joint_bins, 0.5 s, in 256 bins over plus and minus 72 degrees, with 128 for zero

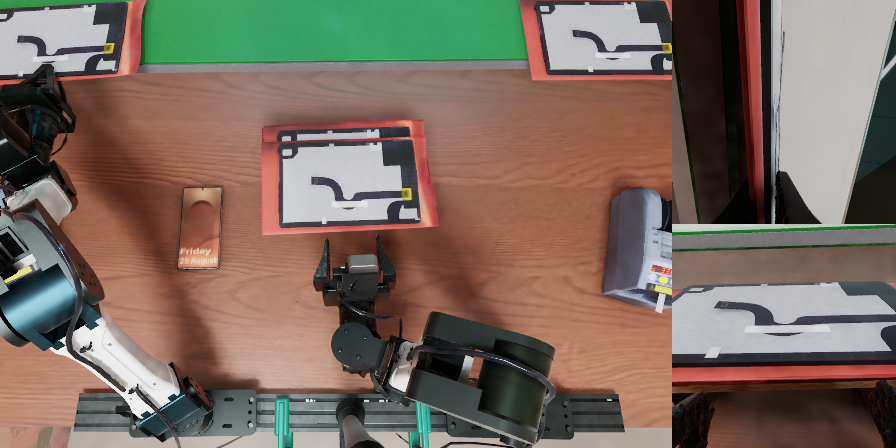R joints 71 110 23 79 66 6, 255 0 134, 100 7 -6, 7 -100 4, 79. L joints 32 119 70 45 31 -91, 524 495 216, 100 5 -7, 7 5 100, 7. Camera 24 29 910, 33 0 -94, 1 -100 0

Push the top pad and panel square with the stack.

128 128 128 128 128 128 213 128 128 129 127 129 128 0
